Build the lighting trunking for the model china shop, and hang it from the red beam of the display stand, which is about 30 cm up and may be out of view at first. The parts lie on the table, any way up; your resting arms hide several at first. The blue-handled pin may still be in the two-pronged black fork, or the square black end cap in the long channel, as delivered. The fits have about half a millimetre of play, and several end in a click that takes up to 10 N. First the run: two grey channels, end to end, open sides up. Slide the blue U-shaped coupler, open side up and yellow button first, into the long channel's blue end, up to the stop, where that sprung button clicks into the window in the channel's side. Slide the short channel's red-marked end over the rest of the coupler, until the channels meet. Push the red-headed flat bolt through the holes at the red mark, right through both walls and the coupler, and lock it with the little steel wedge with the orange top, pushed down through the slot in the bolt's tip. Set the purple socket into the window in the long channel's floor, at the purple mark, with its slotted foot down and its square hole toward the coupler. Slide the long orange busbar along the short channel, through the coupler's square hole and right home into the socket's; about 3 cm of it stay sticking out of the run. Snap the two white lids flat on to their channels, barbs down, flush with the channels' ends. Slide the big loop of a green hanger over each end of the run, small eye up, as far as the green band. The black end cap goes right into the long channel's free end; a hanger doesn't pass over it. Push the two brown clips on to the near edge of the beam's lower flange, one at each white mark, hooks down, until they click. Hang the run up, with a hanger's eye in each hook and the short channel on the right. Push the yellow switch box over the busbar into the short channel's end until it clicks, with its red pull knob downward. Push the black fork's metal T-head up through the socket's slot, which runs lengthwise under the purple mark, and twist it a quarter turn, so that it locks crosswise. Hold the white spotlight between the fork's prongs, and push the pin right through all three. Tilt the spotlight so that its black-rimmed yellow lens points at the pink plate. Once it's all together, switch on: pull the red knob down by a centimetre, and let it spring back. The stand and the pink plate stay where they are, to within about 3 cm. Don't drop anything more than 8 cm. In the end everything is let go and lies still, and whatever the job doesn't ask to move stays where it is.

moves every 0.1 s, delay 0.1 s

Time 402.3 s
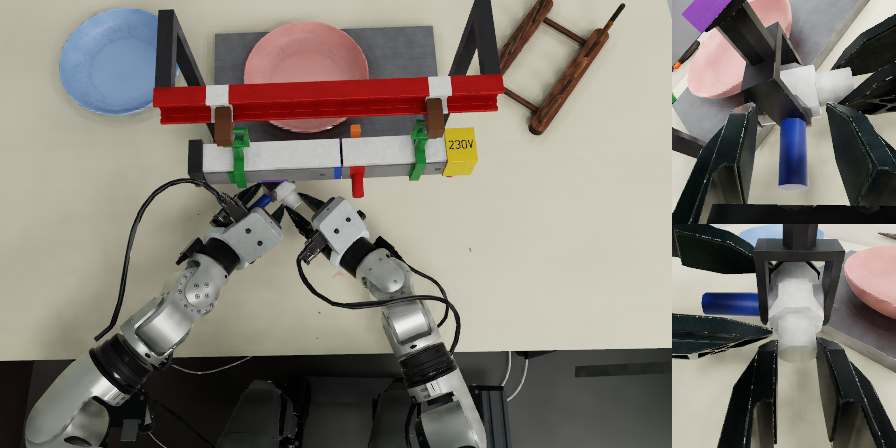C575 R481695312429519568569501572020e532683238 L477691314548534581563550441038e426669241

R504501502
R503501502 L498498494
R502500501 L495495490
L492494487
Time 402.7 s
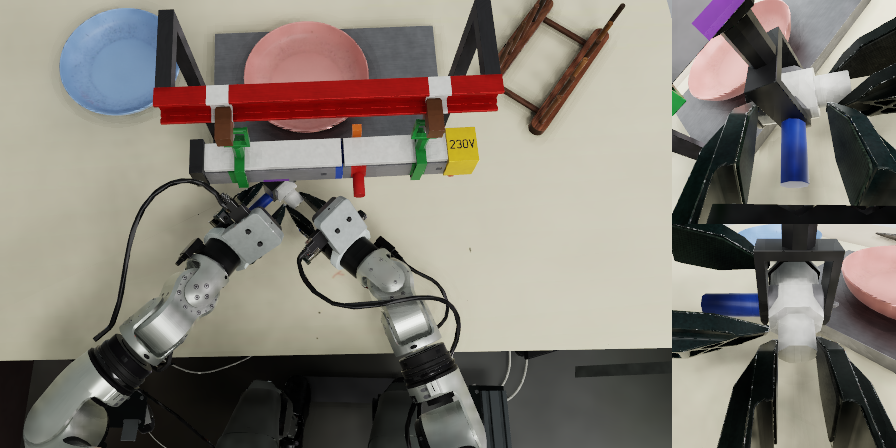C575 R482695313430519569570501571020e532683238 L476690313549533580563550441038e424669240

L491495487
L485497487
L478498487
L464498484
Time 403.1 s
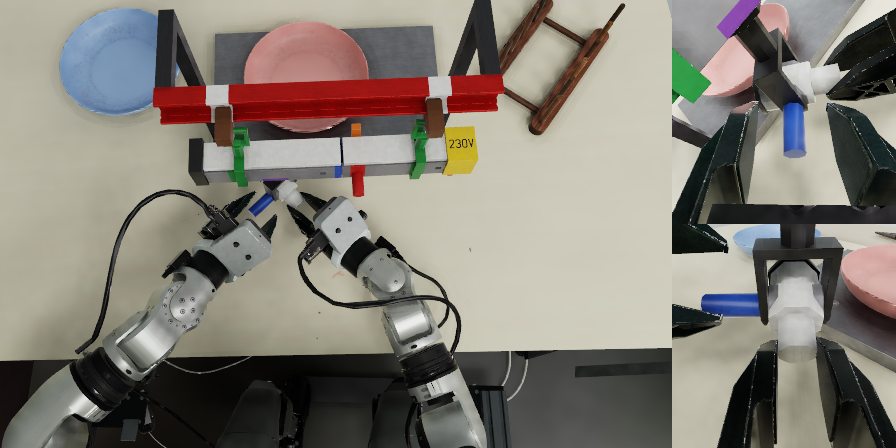C575 R482695313430519569570501571020e532683238 L472688308549534580563550440038e420665234

L455498480
L447498481
L448497483
L452498488
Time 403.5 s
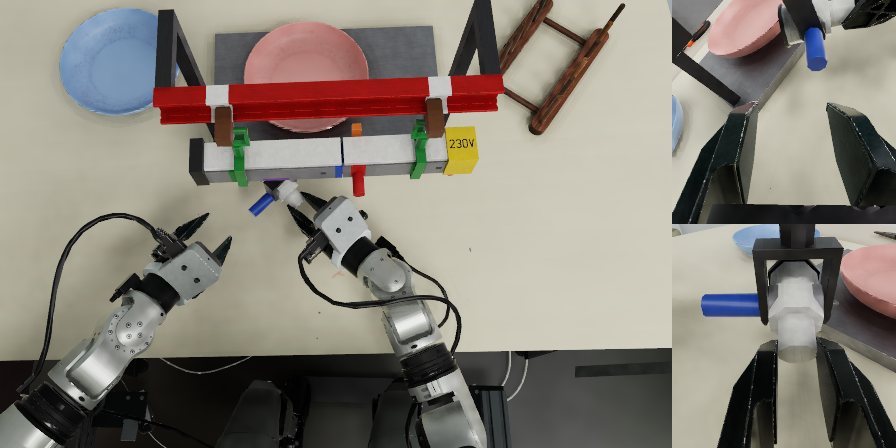C575 R482695313430519569570501571020e532683238 L455689301549536579562549439038e413658225

L459497492
L475498496
L484500499
L491502500
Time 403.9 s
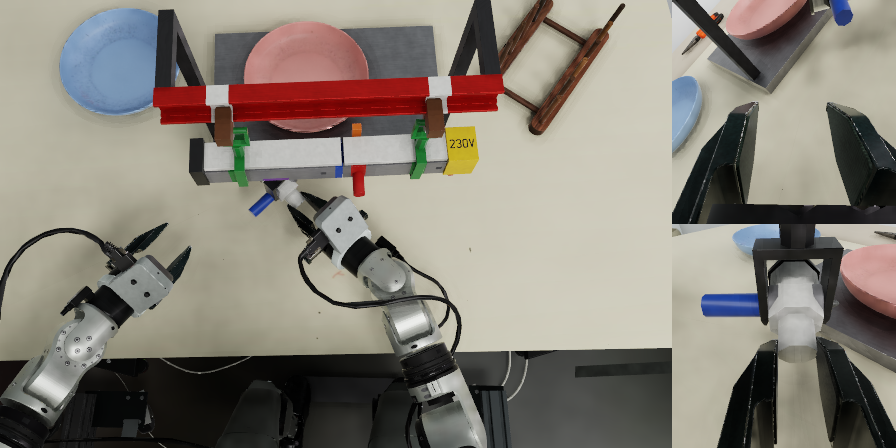C575 R482695313430519569570501571020e532683238 L447687299551532580563550440038e411654220

L492505499
L492505499498498502500
L492506499498498502500
L494504500
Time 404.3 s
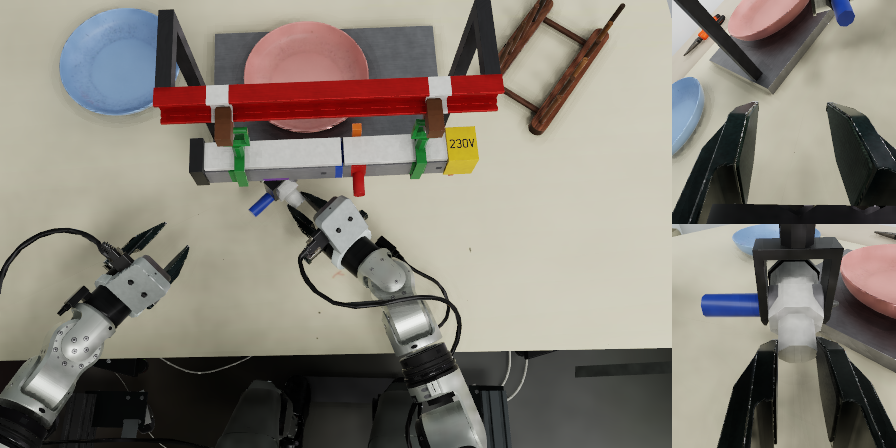C575 R482695313430519569570501571020e532683238 L446687299550533580563550440038e411653220

L496503500
L498502500
L498502500
hold
